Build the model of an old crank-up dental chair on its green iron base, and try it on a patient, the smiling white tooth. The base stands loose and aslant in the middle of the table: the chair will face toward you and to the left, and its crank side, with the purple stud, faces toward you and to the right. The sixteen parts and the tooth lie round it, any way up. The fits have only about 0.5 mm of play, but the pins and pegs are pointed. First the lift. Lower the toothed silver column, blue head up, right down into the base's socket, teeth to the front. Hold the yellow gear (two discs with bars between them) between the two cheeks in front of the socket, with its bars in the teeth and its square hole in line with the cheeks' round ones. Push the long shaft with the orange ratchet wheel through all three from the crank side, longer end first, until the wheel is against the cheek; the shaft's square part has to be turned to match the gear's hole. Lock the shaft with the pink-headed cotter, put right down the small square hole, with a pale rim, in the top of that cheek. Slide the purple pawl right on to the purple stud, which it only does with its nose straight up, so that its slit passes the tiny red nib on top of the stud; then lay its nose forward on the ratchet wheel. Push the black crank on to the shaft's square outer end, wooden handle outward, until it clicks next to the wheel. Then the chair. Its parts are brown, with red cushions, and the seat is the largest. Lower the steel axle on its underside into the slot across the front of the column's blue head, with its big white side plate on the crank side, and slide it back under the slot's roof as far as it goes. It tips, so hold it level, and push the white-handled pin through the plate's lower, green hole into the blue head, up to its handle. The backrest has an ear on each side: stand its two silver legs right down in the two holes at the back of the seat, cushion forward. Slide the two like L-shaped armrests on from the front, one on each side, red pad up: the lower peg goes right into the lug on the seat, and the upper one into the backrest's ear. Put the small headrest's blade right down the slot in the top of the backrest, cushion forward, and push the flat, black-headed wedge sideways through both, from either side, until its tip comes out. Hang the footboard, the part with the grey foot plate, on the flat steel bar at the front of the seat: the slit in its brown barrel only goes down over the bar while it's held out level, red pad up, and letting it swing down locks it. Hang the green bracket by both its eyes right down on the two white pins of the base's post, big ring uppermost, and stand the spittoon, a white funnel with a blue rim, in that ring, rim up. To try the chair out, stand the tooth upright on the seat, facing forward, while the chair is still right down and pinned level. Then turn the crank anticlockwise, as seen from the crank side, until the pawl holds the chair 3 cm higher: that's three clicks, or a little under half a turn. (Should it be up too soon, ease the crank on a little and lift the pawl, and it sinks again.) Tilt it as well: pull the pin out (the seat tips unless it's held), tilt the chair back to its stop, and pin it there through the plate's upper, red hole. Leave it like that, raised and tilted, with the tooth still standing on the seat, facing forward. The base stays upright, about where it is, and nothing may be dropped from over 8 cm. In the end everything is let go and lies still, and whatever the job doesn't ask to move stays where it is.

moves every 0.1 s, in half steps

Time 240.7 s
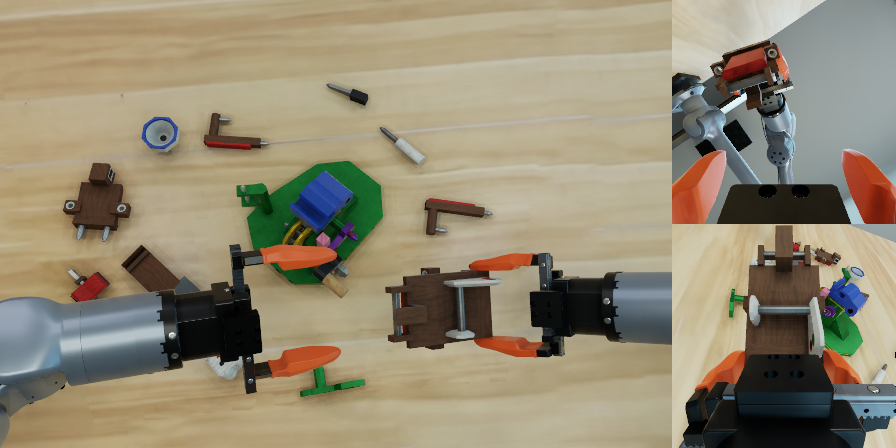C573 R535662278418557513506529405072 L500632270596521521506555417085

R483474504511498509490
R481472504511496509490
R482472500511496509490
R482474502511496509490
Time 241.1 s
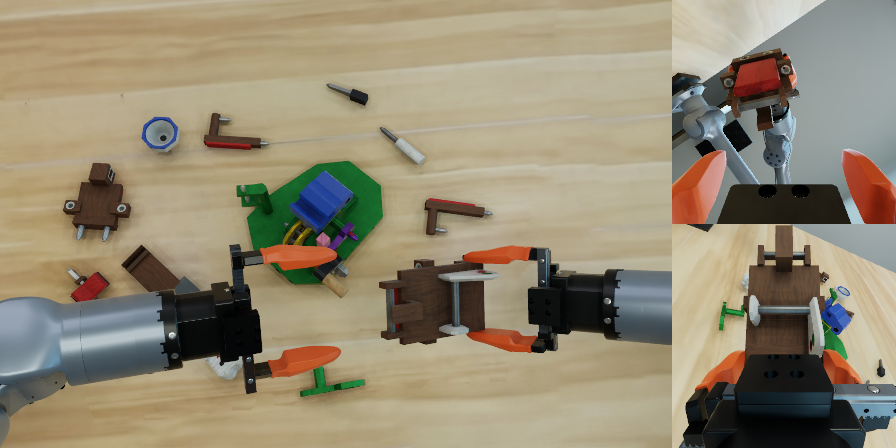C573 R532656279415550516505537407072 L500632270596521521506555417085

R484478500509496507490
R482482502507496507490
R477482503507496509490
R475484503505494509490
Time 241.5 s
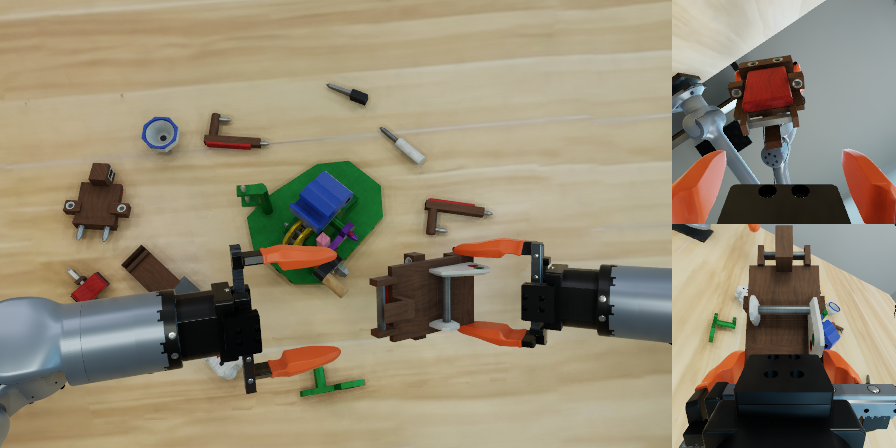C573 R528653280412544516504542410072 L500632270596521521506555417085

R474484501505494509490
R473480503505494509490
R474484501505494507490
R475482505505496509490
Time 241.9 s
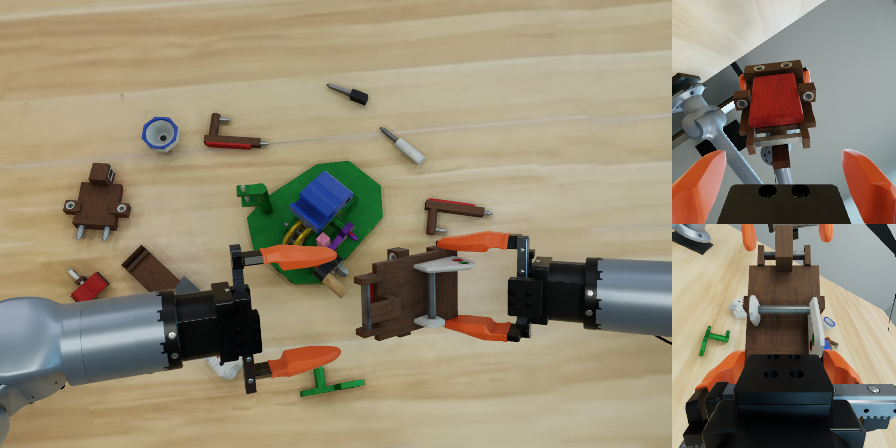C573 R523649281409538515504546411072 L500632270596521521506555417085

R478488501505494509490
R480496499503494506490
R482498500501496506490
R484498498503494506490
